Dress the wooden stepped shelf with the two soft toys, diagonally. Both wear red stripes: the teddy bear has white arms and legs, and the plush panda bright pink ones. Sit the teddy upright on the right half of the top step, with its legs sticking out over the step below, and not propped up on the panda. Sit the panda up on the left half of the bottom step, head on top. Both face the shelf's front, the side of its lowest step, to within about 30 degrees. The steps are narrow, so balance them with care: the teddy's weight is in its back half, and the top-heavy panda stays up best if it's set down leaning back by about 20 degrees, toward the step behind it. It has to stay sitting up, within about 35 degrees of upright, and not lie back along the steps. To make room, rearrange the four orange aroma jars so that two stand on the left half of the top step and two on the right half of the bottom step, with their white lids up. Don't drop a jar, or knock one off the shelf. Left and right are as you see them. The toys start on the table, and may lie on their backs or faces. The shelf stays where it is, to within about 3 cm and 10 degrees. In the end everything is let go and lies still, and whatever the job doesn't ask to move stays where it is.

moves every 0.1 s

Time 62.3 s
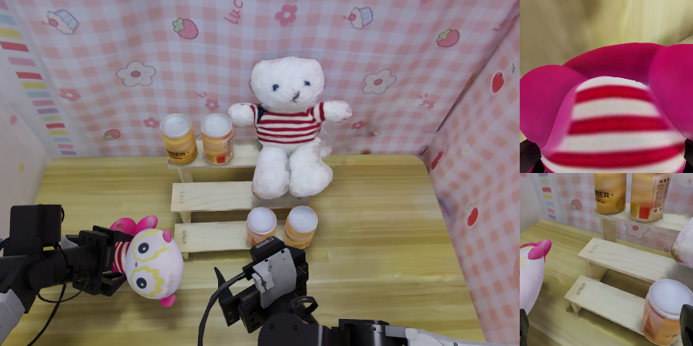C558 R494629293447531579584510553094 L441663307550576540509449586070

R462543451481498535500 L515486498505504492490
R468546460482499529500 L510485501505502495490
R473551469483500522500 L507486503505502497490
R473545487486500515500 L506487503505501498490
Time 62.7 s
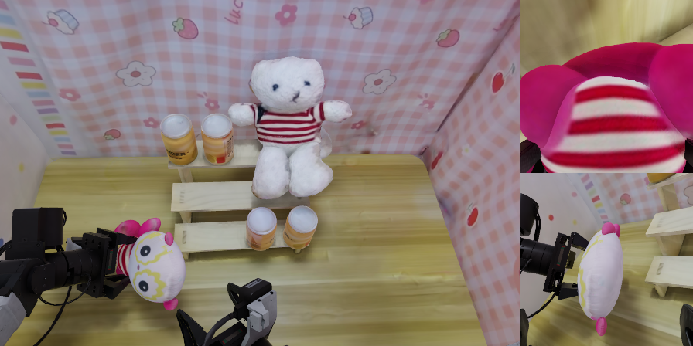C558 R480635280433520571570551551094 L443662306554574540508448585070

R470535500489499511500 L505487503505501498490
R476525509493499505500 L504488503505500498490
R480519513496498499500 L502491503503500499490
R486511509498498498500 L501494502
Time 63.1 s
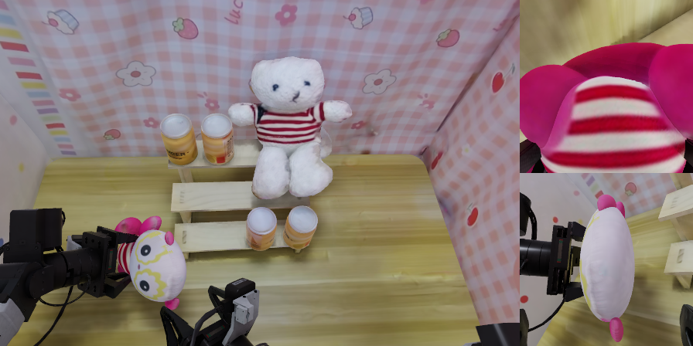C558 R474640282432518571565560546094 L444660306555572542508445583070

R490509503499497498500 L500496502
R494513499499497497500 L500497502
R495514500499498496500 L500496502
R496515500499498496500 L500497502
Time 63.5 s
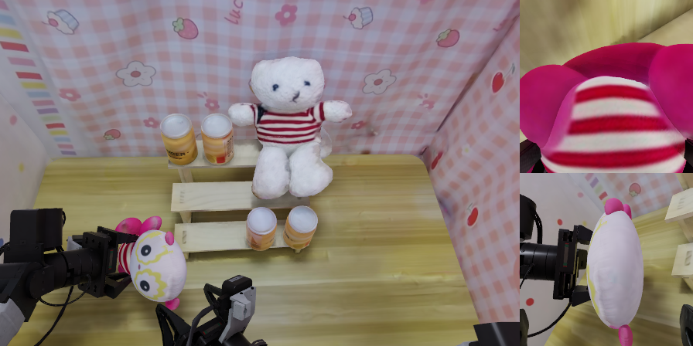C558 R472639282431518570564561547094 L444660306555572542508446583070

R496514500499498496500 L500497502
R497511500499499497500 L500497502
R499507500 L499497502
R500504500 L499497502
